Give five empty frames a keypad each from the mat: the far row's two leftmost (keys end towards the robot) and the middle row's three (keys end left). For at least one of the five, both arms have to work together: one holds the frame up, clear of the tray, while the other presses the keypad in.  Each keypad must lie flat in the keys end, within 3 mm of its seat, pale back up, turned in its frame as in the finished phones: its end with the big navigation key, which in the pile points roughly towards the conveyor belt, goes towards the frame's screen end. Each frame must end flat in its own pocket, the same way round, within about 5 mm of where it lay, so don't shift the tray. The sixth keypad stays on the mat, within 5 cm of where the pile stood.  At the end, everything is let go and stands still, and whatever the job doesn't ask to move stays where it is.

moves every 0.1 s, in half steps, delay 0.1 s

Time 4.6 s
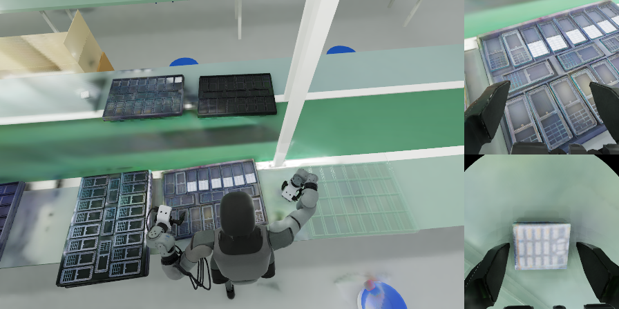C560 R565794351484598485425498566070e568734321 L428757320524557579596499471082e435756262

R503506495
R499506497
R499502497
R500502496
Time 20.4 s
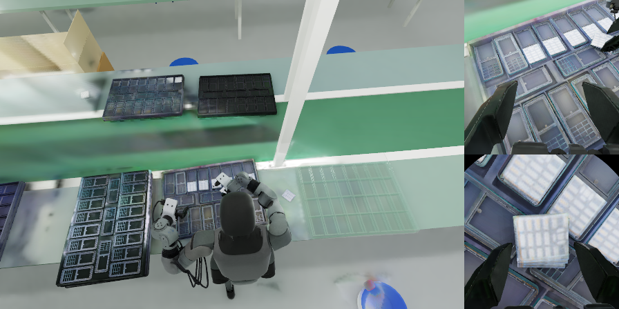C560 R485790357478594524573500568065e533741331 L435761331527561575594502465067e432756271

R528450504504470517500 L593558574481524507500
R555460511509450523500 L603562569477524509500
R562472511512436529500 L609562560475524510500
R576490515517426530500 L626558548474530507500
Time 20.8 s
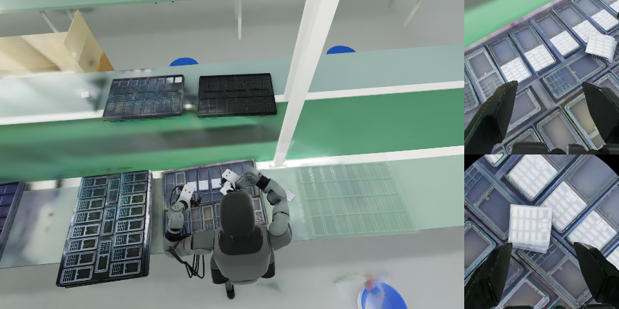C560 R495783360461590520556506582065e545736331 L451769346532569565588505452067e430756288

R568498508514420533500 L627558543474528507500
R563506502513420532500 L619556534476526508500
R563510505513424532500 L613552528477522509500
R559512512514438526500 L591548518482518510500
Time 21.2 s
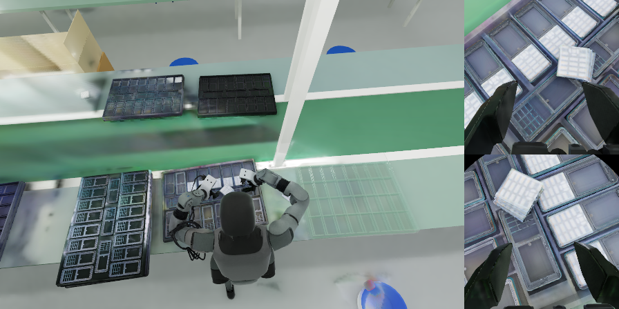C560 R506784361437578503514508599065e561732327 L472777354538577552579502439067e434754305

R557514518513450520500 L572542513487514509500
R543516514510468514500 L538536510496508507500e509490520
R533520512506480509500 L520528513e491484506
R522514510504492505500 L509516508
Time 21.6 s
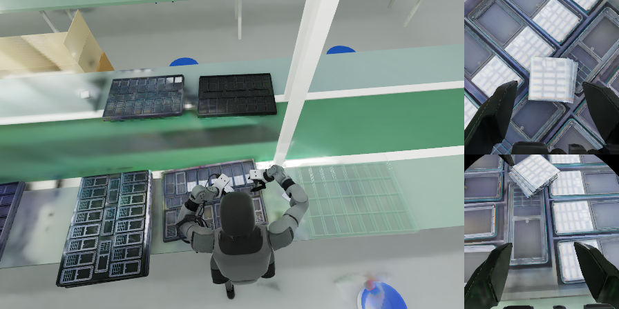C560 R513787363430571491491503600065e561736325 L481784355538582543576500434067e440755311

R513508509 L513504509
R511502505 L506496509
R507500504 L502492508e494488506
R505498503 L502490508e494488506
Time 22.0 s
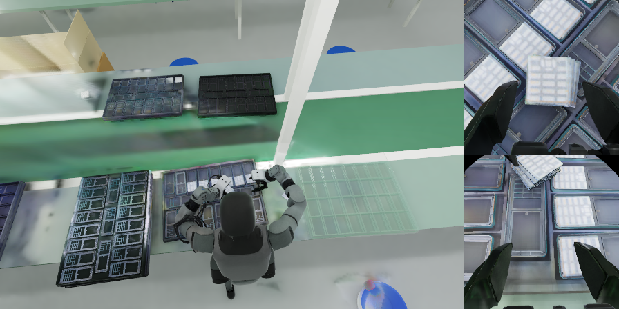C560 R514789363430570490487501599065e559738326 L481787355538582543575500434067e438754311

R507498504 L503490507
R505498503 L507486507
R503498502 L503490507
L501492506
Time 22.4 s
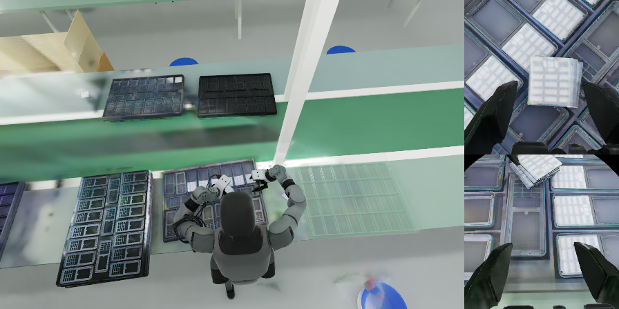C560 R515788364429570491488501599065e559738326 L481786356537582544575501434067e437753311

L501496503
hold
hold
hold
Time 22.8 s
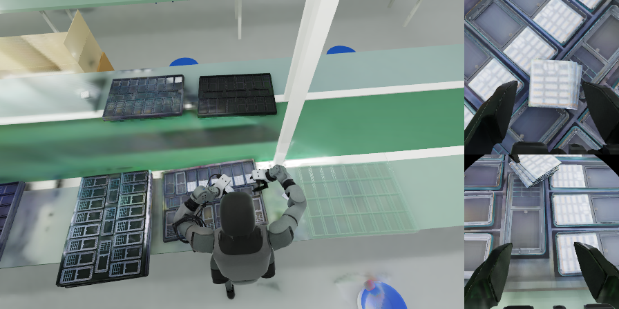C560 R515788364429570491488501599065e560738326 L482786356538581545575501434067e437753311

L502504501499502502500
L503510499499504502500
L502516501
L499520502
L497516501e493492500
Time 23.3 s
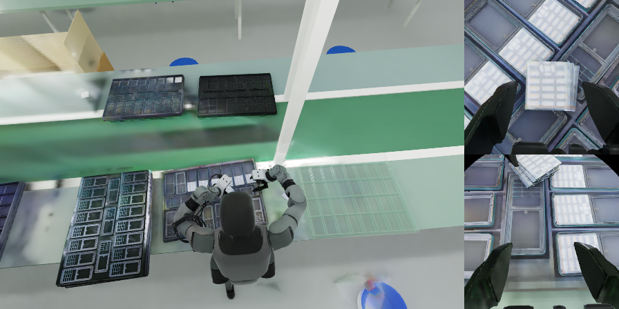C560 R515788364429570491488501599065e560738326 L483787356539581544574501432067e437752312

L497512501e492490502
L498508499
L503506499
hold
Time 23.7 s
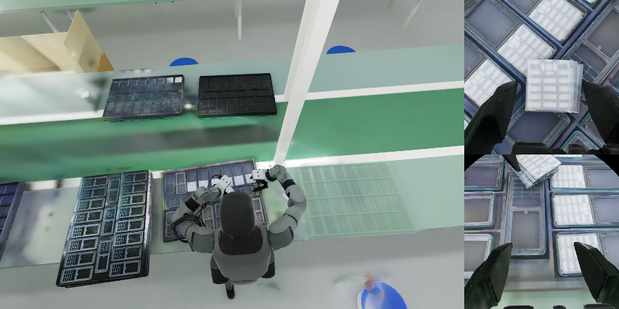C560 R515788364429570491489501599065e560738326 L482788356538581544574501432067e436751311

hold
hold
hold
L497500501499500502475
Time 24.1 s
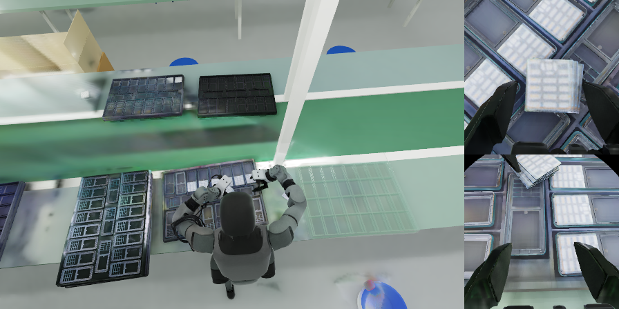C560 R515788364429570491489501599065e560738326 L482789356538581544574501433067e436751312

L497500501499500502475
L498502499499502502486
hold
hold
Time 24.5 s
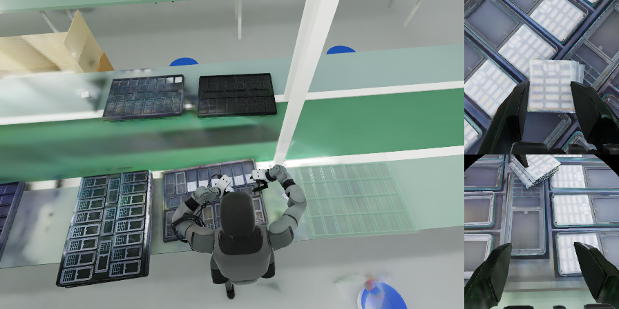C560 R515788364429570491489501599065e560738326 L482788356538581543574501432041e436751312

hold
hold
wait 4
L500500500500500500519
L501500498500500500519
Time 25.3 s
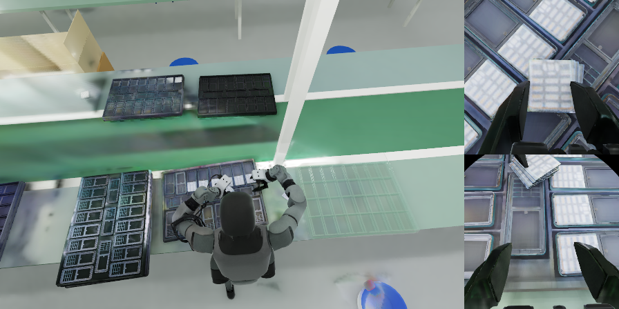C560 R515788364429570491489501599065e560738326 L482788356538582543573501432045e436751312

L500500500500498500510
L501496503
L502496504
L503496502
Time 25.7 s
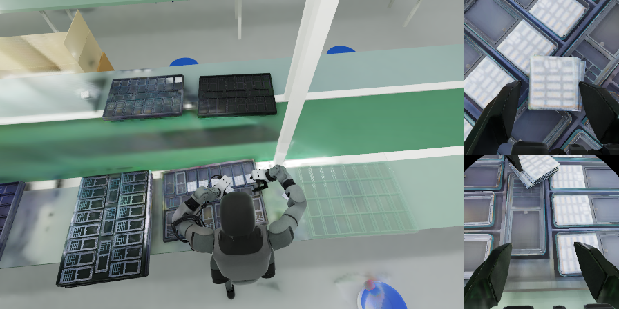C560 R515788364429570491489501599065e560738326 L482789356537582543574502432059e436751312

L502496501
L503498499
hold
hold
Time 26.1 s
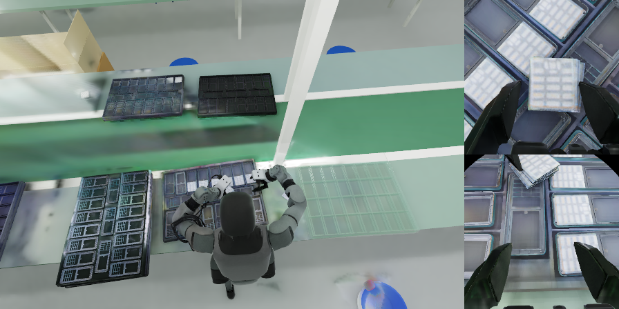C560 R515788364429570491489501599065e560738326 L482789356538582543574502433059e436751312

hold
hold
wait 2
L500500500500500500482
L500500500500500500482
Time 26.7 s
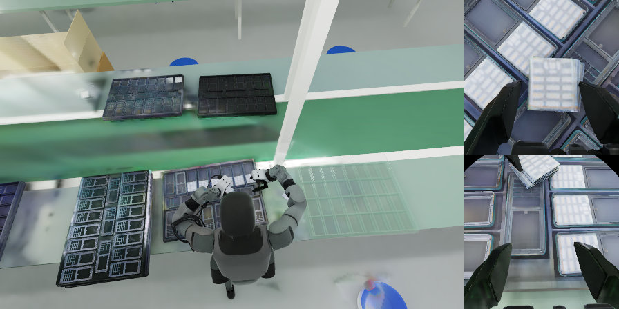C560 R515788364429570491489501599065e560738326 L482789356538582543574502433051e436751311

L500500500500500500490
L500500500500502500495
L500500500500500500495
L498500499500500500495
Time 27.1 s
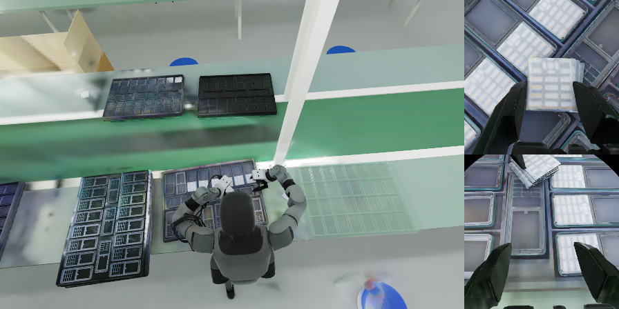C560 R515788364429570491489501599065e560738326 L482789356538582543574501432046e436751311

L497502501500500500505
hold
hold
L497502501
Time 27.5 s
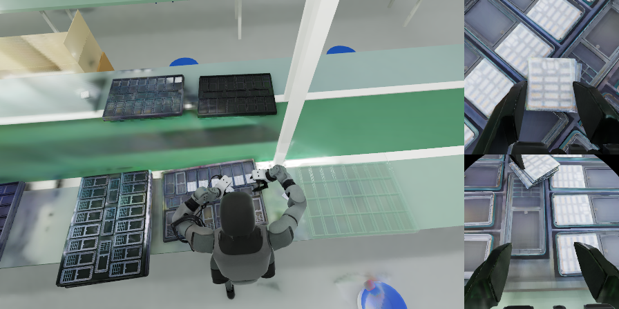C560 R515788364429570491489501599065e560738326 L483789356539581543573501432046e436751311

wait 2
L497494501
L496486500
L474476500499492502500
L455466504502486501500
L423468505503476502500
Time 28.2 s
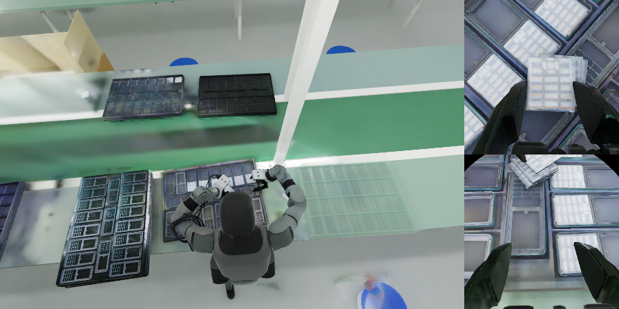C560 R515788364429570491489501599065e560738326 L478786356535582545577503436046e434749310

L401476506503468502500
L379480508503460502500
L369476515506458502500
L362480518508456503500
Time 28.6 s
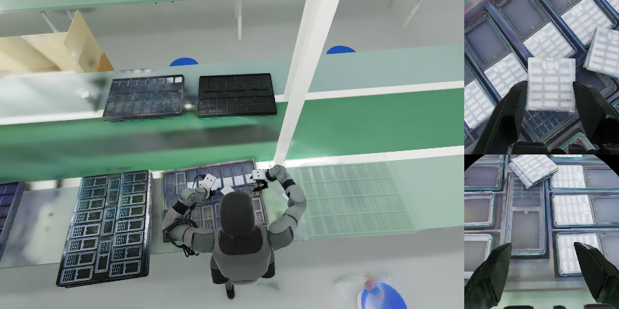C560 R515788364429570491489501599065e560738326 L459784356522583550587506452046e427745303

L357484520507454504500
L351488521508452505500
L347490520508452505500
L352496519508454505500
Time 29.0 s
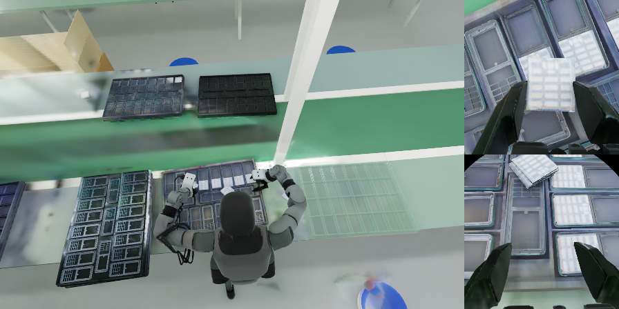C560 R515788364429570491489501599065e560738326 L432784358503583556598510481046e422740296

L356498517507454507500
L379506510505462508500
L396510507503468507500
L431520501501480506500
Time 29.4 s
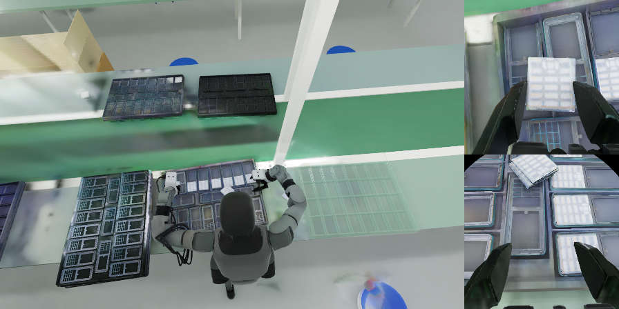C560 R515788364429570491489501599065e560738326 L411784360486581557599513505046e422739295

L455526500501486503500
L477520499501494503500
L487512499
L494504501
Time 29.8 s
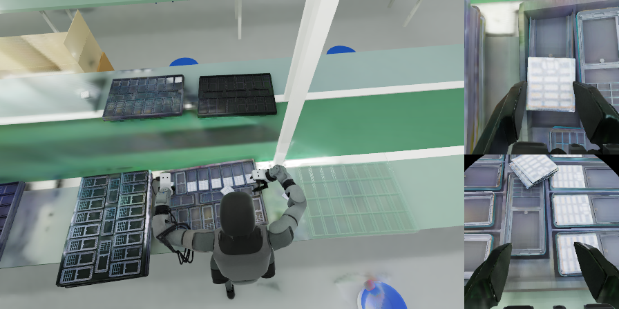C560 R515788364429570491489501599065e560738326 L406788360482581556598514510046e423740296

hold
hold
hold
hold
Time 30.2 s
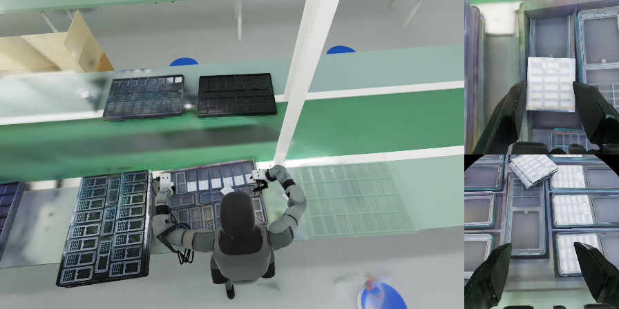C560 R515788364429570491489501599065e560738326 L406788360482580557598515510046e423740296

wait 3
L498500499
L498502496501500503500
L498504496
hold
L500496504
hold
